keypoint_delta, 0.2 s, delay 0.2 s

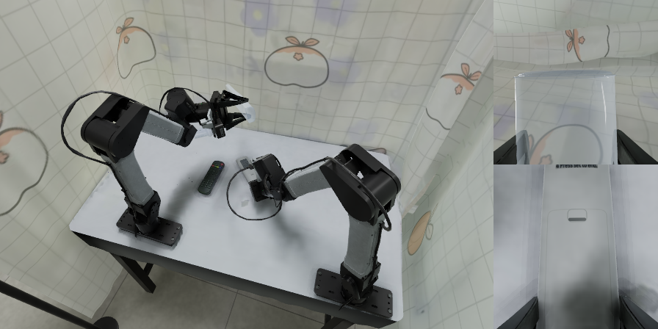R 47 794 561, -26 78 57, 91 0 41, 47. L -2 516 641, 98 -18 -9, 16 98 -15, 51. Camera 812, 0 77 64, 100 -1 0

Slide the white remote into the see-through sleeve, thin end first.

R508450501530496515448499477 L500500500493460506507540494
